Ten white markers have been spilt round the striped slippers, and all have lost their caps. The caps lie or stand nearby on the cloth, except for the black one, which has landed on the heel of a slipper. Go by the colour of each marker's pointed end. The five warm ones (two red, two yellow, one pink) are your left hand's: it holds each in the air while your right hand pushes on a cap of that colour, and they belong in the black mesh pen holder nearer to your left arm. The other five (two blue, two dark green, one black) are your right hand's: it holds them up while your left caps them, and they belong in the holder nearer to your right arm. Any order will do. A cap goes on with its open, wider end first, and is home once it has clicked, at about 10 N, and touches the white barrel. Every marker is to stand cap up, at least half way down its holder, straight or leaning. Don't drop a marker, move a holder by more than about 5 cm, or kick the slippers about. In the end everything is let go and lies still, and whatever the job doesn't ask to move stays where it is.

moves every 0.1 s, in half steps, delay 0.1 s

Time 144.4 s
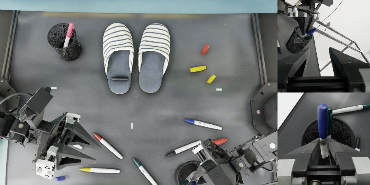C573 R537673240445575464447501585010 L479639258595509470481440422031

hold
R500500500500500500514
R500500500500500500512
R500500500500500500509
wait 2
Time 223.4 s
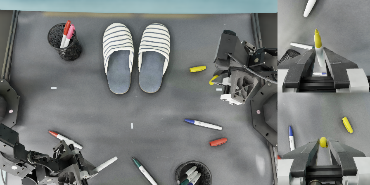C573 R552659308455588513528500596013 L471678248553585490452539579010

R464440461502482503490 L509460504468464497491
R464442461502482503490 L511460503467464498491
R464444461502482503490 L513458502466464497491
R463446459501482502490 L514456501465464495491
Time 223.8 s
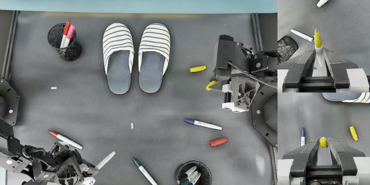C573 R546649300452587509515498599013 L472672249556582487436553555010

R462448458501482502490 L516456500465464495491
R461450456501484502490 L518456499466464497491
R459450457501484502490 L521454500464464498491
R458450455501484502490 L522452499463464496491
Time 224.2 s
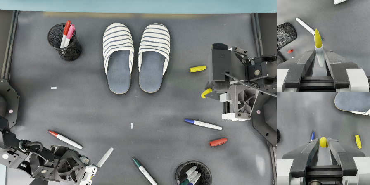C573 R540642292451587504503498600013 L474667250559579484426561529010

R458452455502484503490 L525450499463464496491
R457454453500484504490 L529448497462466494491
R457454453500486504490 L529450497460466495491
R457454453499486503490 L529450497460466495491
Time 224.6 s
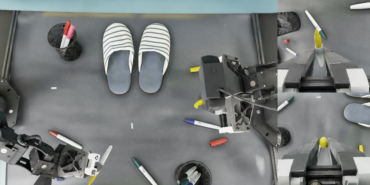C573 R534635284450587499493497600013 L477662250562576481423564500010

R459454452501486502490 L529448497460466495491
R457456453501488502490 L530450496461468497491
R456456452500488504490 L532448495460468495491
R456458452500488504490 L533450497459468496491
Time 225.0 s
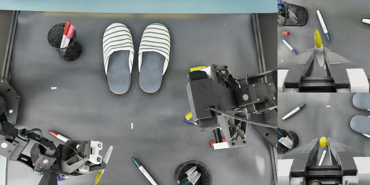C573 R528630276450587496485496599013 L480657251565573479424560475010

R455458450500488504490 L533450497459468496491
R455460450500490504490 L535448496459470496491
R455460450500490504490 L535448496460470498491
R454462453500490504490 L535450496460470498491
